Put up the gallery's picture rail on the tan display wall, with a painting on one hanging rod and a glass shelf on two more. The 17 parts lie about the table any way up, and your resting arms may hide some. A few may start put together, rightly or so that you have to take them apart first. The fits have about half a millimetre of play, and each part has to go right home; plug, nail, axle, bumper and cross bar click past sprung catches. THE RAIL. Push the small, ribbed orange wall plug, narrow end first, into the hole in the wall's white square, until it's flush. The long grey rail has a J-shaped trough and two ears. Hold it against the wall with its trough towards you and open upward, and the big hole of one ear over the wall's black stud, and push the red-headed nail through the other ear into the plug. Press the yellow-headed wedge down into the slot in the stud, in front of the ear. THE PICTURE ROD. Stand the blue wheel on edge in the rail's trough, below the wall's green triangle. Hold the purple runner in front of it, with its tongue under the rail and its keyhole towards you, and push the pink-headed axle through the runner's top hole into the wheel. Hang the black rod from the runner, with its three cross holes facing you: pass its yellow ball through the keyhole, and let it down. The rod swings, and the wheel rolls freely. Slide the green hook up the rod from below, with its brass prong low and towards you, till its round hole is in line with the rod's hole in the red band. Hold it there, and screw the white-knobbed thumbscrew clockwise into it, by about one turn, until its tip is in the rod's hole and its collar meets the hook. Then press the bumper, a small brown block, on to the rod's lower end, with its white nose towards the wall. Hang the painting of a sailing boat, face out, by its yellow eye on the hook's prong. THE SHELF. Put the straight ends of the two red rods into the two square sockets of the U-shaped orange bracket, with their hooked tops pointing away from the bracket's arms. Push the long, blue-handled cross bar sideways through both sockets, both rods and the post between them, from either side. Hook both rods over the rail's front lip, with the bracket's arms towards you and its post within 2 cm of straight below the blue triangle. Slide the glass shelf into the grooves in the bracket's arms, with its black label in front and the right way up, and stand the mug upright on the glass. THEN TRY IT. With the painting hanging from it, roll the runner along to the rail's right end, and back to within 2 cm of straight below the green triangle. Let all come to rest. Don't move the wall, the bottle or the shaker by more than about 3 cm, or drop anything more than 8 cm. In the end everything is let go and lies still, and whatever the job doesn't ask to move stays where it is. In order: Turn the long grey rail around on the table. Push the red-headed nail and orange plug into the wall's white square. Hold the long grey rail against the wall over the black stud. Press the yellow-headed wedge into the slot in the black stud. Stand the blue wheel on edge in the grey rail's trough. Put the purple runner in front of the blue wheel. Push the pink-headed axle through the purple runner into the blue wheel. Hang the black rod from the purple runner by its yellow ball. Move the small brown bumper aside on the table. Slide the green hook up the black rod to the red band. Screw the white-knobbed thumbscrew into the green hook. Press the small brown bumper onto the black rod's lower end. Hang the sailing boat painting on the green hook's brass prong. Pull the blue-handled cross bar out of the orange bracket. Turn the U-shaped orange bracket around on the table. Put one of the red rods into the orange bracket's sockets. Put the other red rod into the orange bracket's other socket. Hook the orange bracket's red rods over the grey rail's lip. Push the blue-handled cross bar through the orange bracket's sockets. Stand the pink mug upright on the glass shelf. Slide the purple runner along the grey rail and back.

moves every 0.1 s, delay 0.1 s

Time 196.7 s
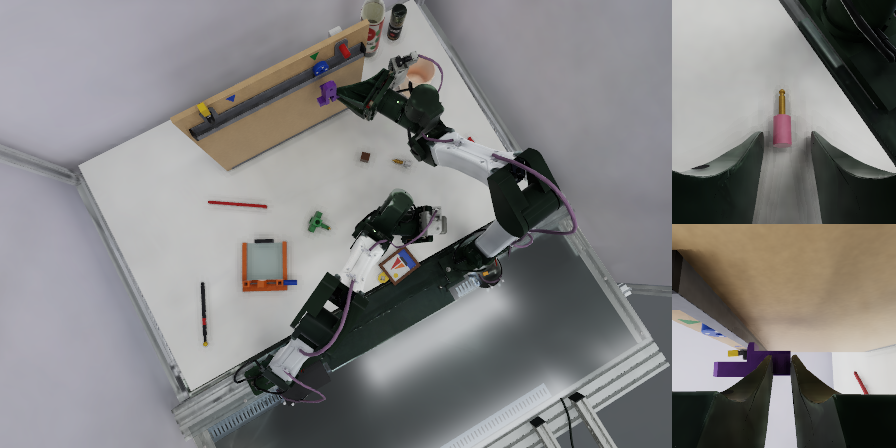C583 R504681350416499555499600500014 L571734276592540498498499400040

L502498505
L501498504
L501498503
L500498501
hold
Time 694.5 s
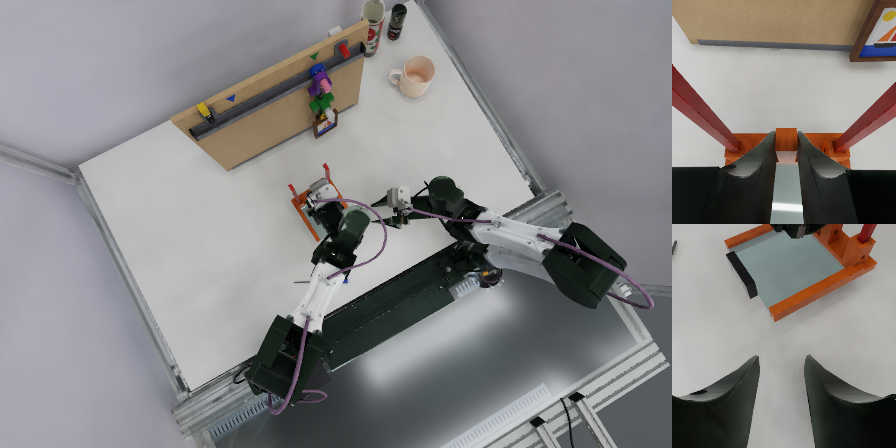C583 R527722285405530497497501600037 L486714301450526583585499552016

R488504461 L485486496499517501490
R486502456 L481479495499520500490
R486500464500504502500 L485475497500521500490
R486497468500506503500 L491476499501522500490
R485496469500507504500 L495482498500523500490
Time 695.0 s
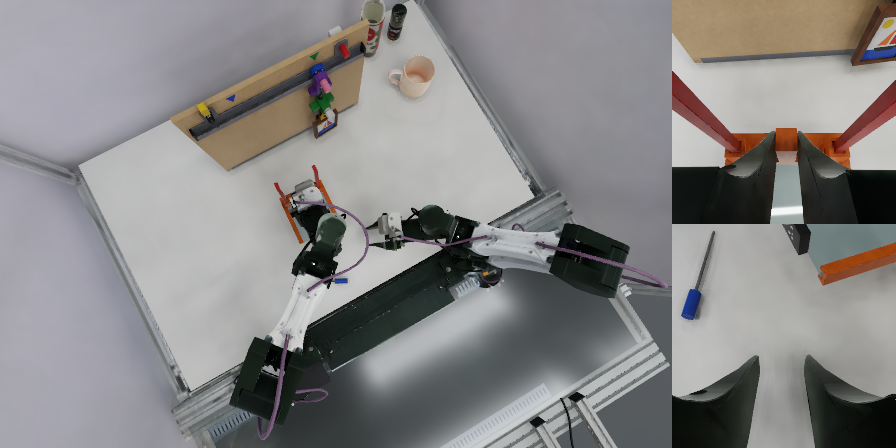C583 R523725268406533491491501600037 L479708300462526589592499539016

R485497466499507504500 L495487497498523501490
R488498477499507504500 L498491497498519501490
R487498478499508504500 L498489496498520501490
R484495477499508505500 L498490494498522501490
R482495470499506505500 L495492492497523501490
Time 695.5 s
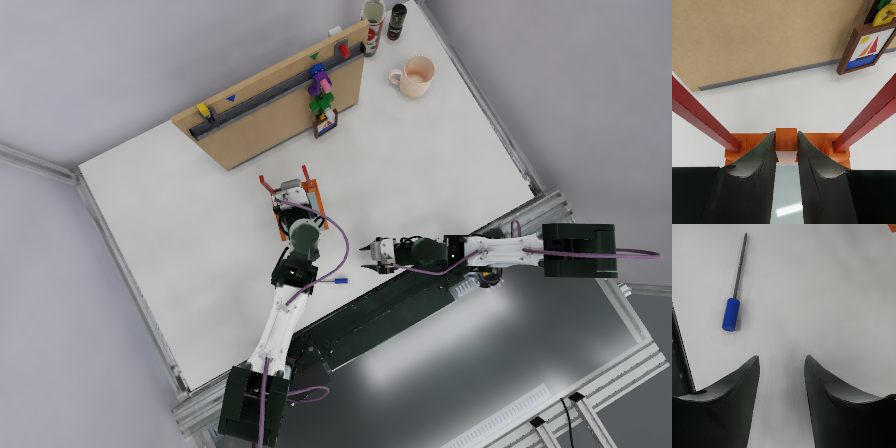C583 R519728253407536493493500600037 L475700300482525595598498519016

R482490477498505507500 L497495492497518501490
R478485484498507509500 L500494492497520501490
R478484487497507510500 L504496492497521501490
R478487483497505509500 L501494492497521500490
R480487483497503508500 L500491493499518500490
